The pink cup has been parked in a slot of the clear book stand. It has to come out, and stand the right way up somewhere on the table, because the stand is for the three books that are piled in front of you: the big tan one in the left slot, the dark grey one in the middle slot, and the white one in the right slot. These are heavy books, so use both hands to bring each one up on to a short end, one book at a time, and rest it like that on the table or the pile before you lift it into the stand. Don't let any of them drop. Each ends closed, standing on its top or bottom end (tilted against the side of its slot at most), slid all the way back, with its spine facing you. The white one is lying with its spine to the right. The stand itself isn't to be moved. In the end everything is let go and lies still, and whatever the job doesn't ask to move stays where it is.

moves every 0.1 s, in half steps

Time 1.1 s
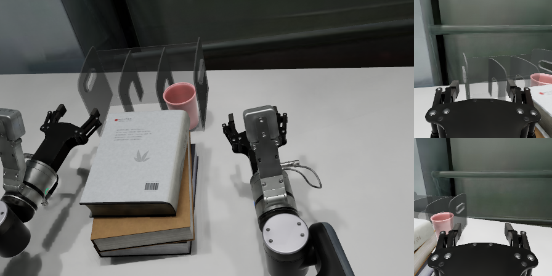C546 R502631393490500600400500490067e522624248 L420633410531496595405498531067e380627270

R487484494495488483460 L501504494495510505500
R474468486491476465460 L502506490489520510500
R460446480490466449472 L498504486490524514500
R452436477487460439490 L498504486490526514500
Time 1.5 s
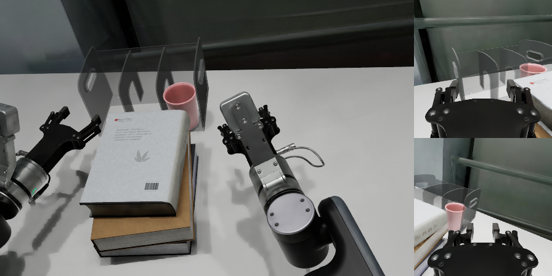C546 R495626390474514595408525471028e533620250 L422635408544505589411495545067e373625271

R451432481486456435500 L499508482486530516500
R453432487488456437500 L499506482485532521500
R458448503490456435500 L499504482485534521500
R458460517490456435500 L499504482485536519500
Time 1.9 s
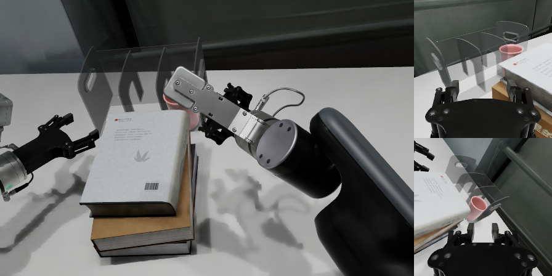C546 R485618387457542580441555440027e550609266 L423638403563522574426491566067e361621276

R463478536488458435500 L500506484485536519500
R466490554488458435500 L498508484485536521500
R471508573488458435500 L500508484485536521500
R469518586490456437500 L500508484485534521500
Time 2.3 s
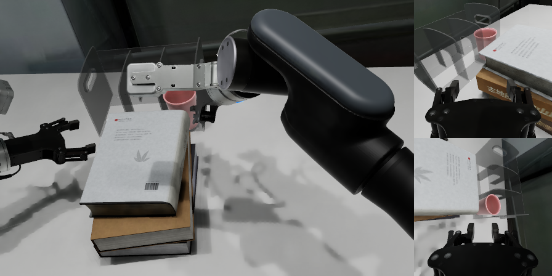C546 R478622397461570560492562422027e551592295 L424640398576540551448492585067e353614286

R470532596488456435500 L500508486483534521500
R471540600486458435500 L500506486483536519500
R472542593489466443500 L496504490486530516500
R472544583490470451500 L497504494490524514500
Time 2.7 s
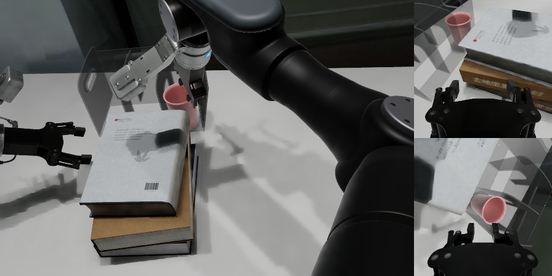C546 R472632415480588543540548422027e531577317 L424642394580554526470497595067e350607298

R480546556494482473500 L499504492490522512500
R485542535498496490500 L499502492492520511500
R498528514 L500500500497512507500e494476527
R498510502 L501498504e494484513
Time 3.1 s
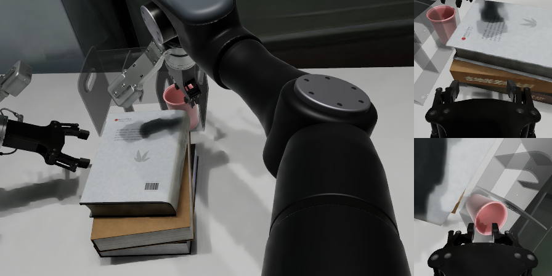C546 R470639421485590541547543423027e516573323 L424643392579559515482500598067e351602305

L494502503
hold
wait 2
R502516502
R507534503
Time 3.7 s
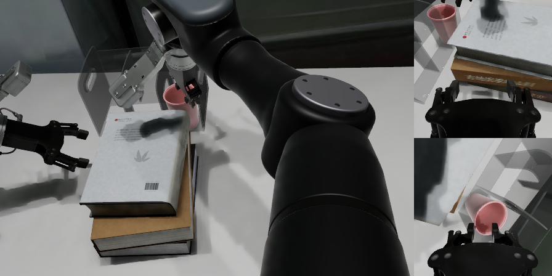C546 R470640421485590541548543423027e515574323 L424643392579560515482500598067e350602305

R506546499
R501546496
R497528496498502498474
R499512496500502498474
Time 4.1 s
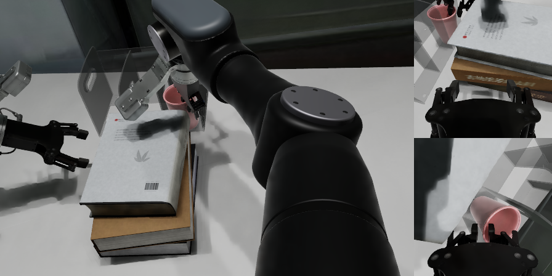C546 R470647421486590541547542423010e513576322 L424643392579560515482500598067e350602305

R500502498500500500485
hold
hold
hold
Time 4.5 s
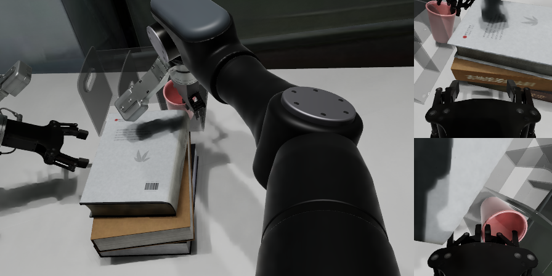C546 R470647421486590541548542423005e514576322 L424643392579560515482500598067e350602305

R499480496
R499460494
R499440494
R499428492
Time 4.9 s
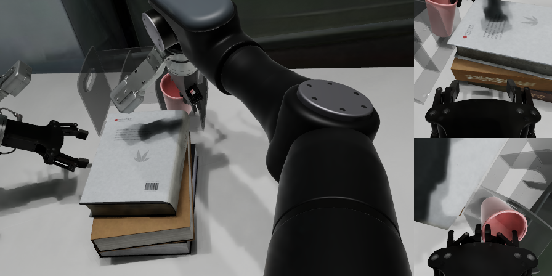C546 R470639419486591540547541422005e518574322 L424643392579560515482500598067e350602305

R498410488
R498396486e537448506
R498390486e535438507
R504390487
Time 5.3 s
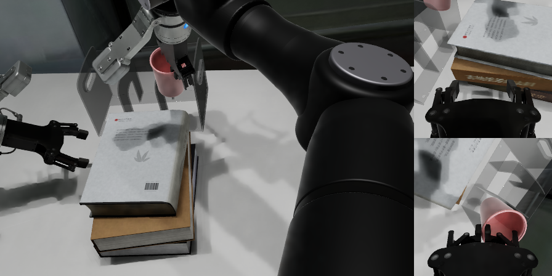C546 R470620415486591540547542422005e524565323 L424643392579560515482500598067e350602305

R500414490
R499434494
R499466496e508470501
R500486500e506478501
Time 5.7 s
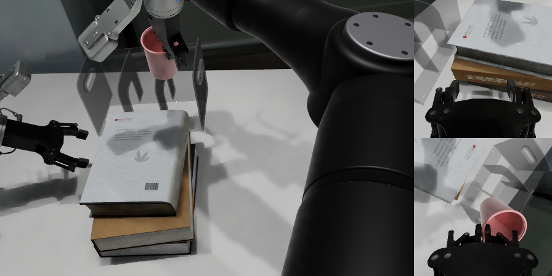C546 R469610414485590540547542423005e526560323 L424643392579560515482500598067e350602305

R507496503
R502496502
hold
hold
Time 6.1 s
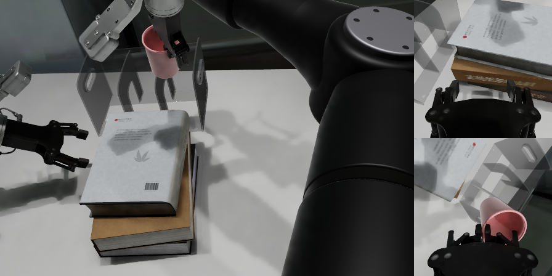C546 R469610414486590541547542423005e527558323 L424643392579560515482500598067e350602305

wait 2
R523486494498500498497
R545470489495500497497
R586464483493500495497
R615466474491500493497e571456473
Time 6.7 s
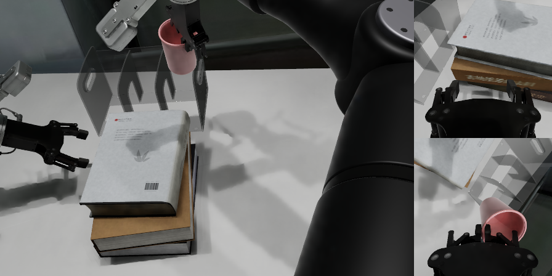C546 R481605410488593536549537421005e534555321 L424643392579560515482500598067e350602305

R635482471489502494497e578456466
R641492472491502491497
R621540473489502492497
R600584476489502494497
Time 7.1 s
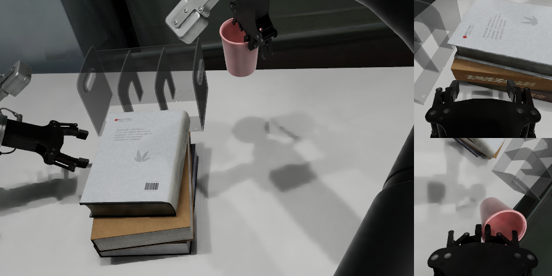C546 R506608405492595529550529418005e546552315 L424643392579560515482500598067e350602305

R562624482489500494497e520522487
R539640488491500495497e504526497
R523632490493500495497
R517620489493500495497
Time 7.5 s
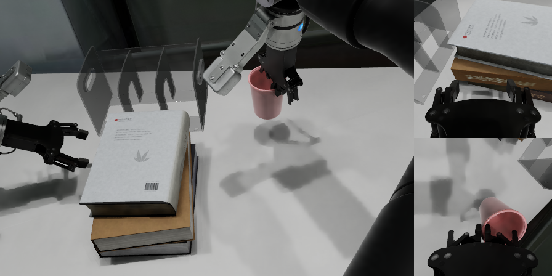C546 R514633404495597525550524417004e547558314 L424643392579560515482500598067e350602305

R507596491495500497497
R501576494
R499550496
R499536496
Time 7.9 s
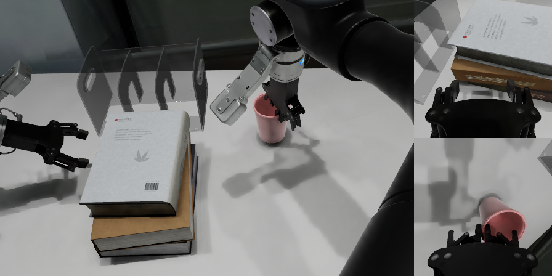C546 R515646403496597524550522416004e545563314 L424643392579560515482500598067e350602305

R500518498498498500527e493496505
R500508498498498500527e495492505
R502498502500500498521
R498500500500500500505
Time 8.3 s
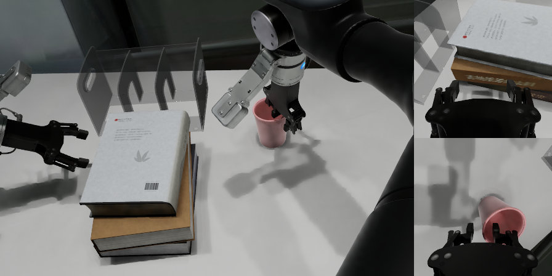C546 R515648403496597523550522416029e545563315 L424643392579560515482500598067e350602305

hold
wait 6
R498474500
R498450500
R481444495497516521537
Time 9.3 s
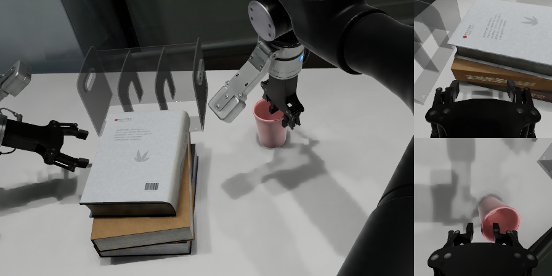C546 R513642402493597521548522415036e546561314 L424643392579560515482500598067e350602305

R465454483490532542537
R460478474486538553526
R455498471484540555508
R454508467482542555500e533530466
